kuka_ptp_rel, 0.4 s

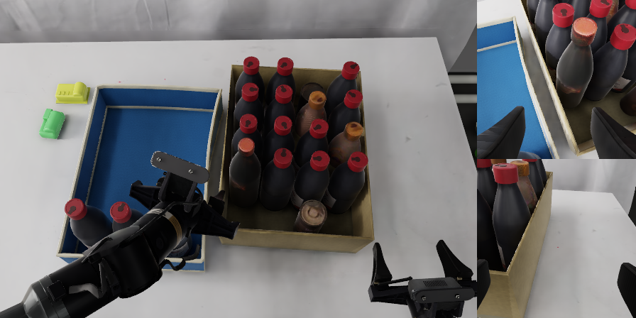R joints 4 2 1 -5 19 4, 180 -294 166, 97 2 -26, 2 -100 2, 100. L joints -54 75 -56 33 38 -50, 263 46 240, 66 -32 -68, -43 -90 1, 53. Camera -3 0 865, 46 -2 -89, -2 -100 1

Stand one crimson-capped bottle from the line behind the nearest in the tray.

L: PTP_REL {A1 -4.20, A2 12.74, A3 -14.33, A4 3.56, A5 6.11, A6 -7.08}
L: GRIP(54.2)
